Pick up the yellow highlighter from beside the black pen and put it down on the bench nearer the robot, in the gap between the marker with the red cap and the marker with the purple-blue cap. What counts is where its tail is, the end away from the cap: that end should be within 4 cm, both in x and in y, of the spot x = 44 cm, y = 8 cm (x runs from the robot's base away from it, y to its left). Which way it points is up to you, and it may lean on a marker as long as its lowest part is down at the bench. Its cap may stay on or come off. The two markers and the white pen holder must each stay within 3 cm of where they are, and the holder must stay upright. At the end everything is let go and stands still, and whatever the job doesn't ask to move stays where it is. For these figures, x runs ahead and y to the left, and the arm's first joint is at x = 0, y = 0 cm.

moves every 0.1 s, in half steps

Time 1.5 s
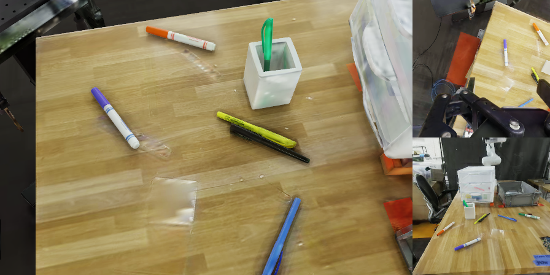C563 R436528312502599515587491549089e375450406

R522520504500496500460
R545540511498494500460
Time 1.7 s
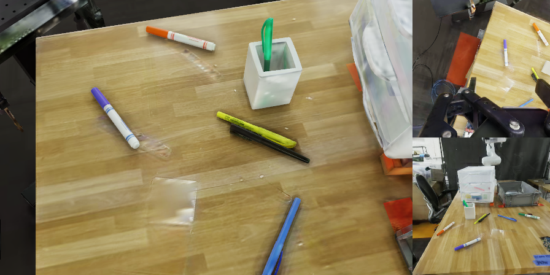C563 R436529312502599515587491549081e376450406

R549542510498492500460
R562552515498490500460
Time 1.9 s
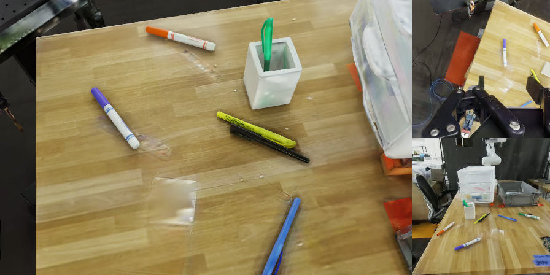C563 R440532313501599515585492552060e377450405

R570556516498490498466
R578562516496488497476
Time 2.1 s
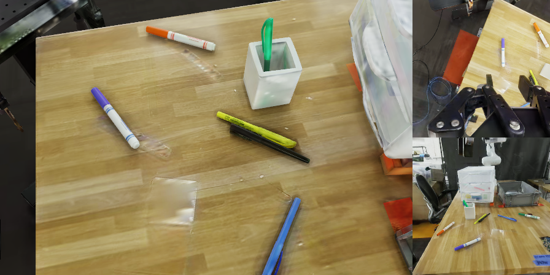C563 R444536314500599514583492555039e378450404

R562548515497492495486
R562550515497490495500
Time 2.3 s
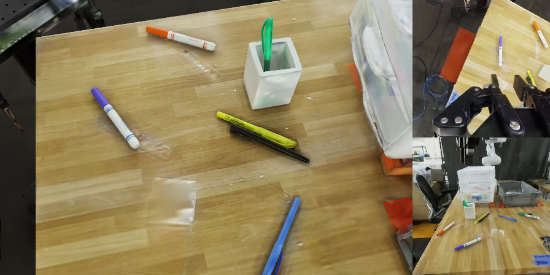C563 R449541315499599513582493558030e380450403

R566550516497488495500
R574556517497486495500
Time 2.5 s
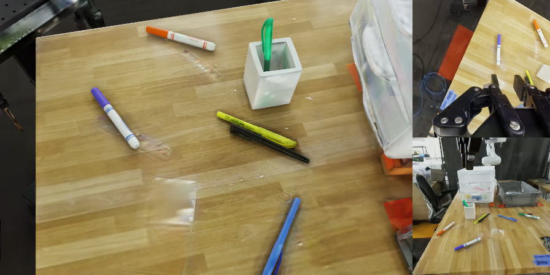C563 R453544316499599512580493560030e381450402

R562546515499488496500
R564548515498486498500
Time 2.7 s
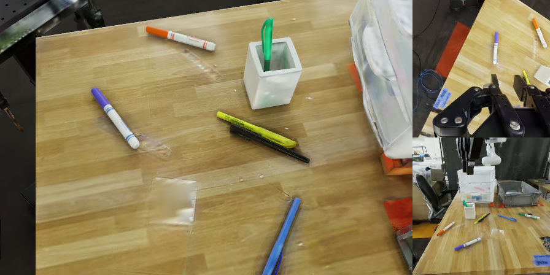C563 R457548317499599511578494563030e384450400

R567552514497484495500
R574558515497480495500
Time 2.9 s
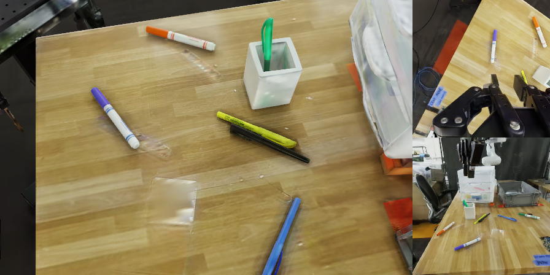C563 R462552318499599510575494565030e386450398

R560548514497484495500
R562550515499482496500
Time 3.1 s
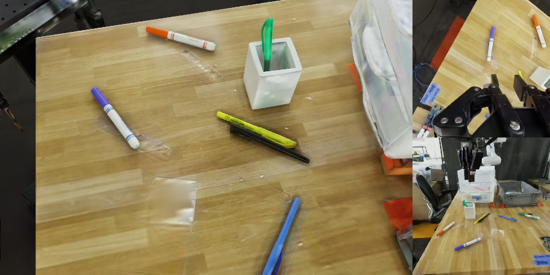C563 R466556319498600509573495569030e388451397

R565552513497480495500
R573558515497478495500
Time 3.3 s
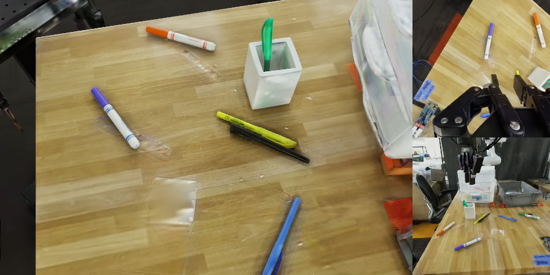C563 R470560320498600508569495572030e391451395

R561546512499482496500
R563550513499482496500
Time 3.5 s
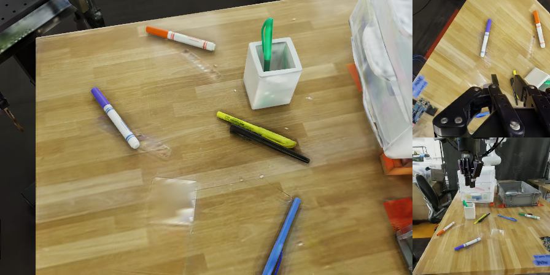C563 R474564321498600507566496575030e394452393

R565554511497480495500
R573558511497478495500
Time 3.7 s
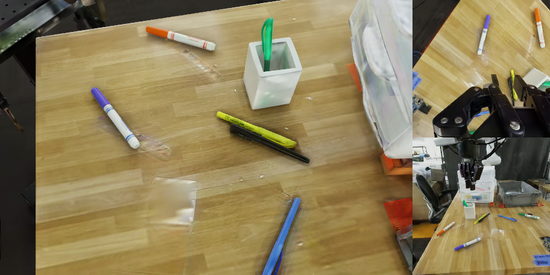C563 R478568322499600506563496578030e397452392

R562548508496482497500
R562552507498482498500
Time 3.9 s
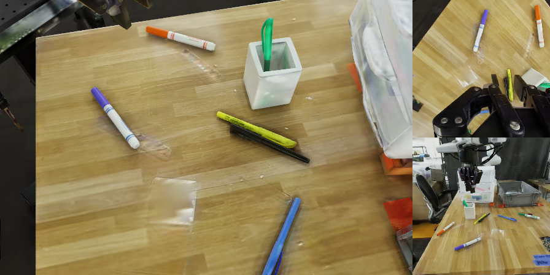C563 R482572324499600506559496580030e400453390

R565556503496480497500
R569562502496478497500
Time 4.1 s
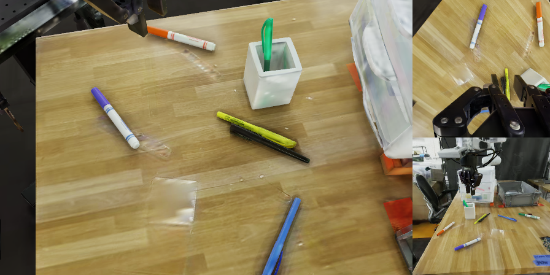C563 R486576325499600505556496583030e403454388

R559552502496482497500
R557558501496482499500
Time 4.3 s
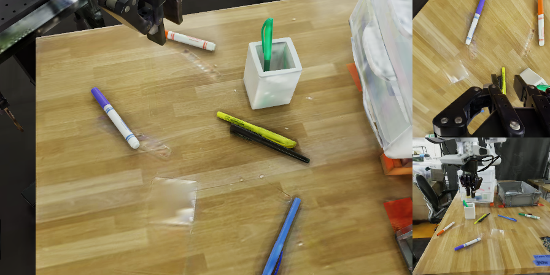C563 R490581326499600505553496585030e407456386

R557562499494482499500
R562570498494480499500
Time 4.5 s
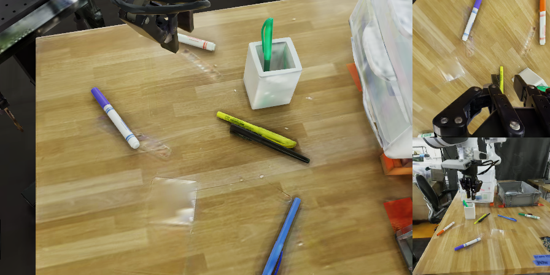C563 R493586327500600504550497587030e410457384

R551556498494484499500
R550562496496484499500
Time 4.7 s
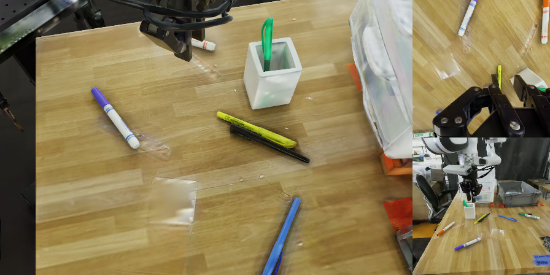C563 R496591328500600503547497588030e414459382

R550566496494484499500
R548568495494484499500
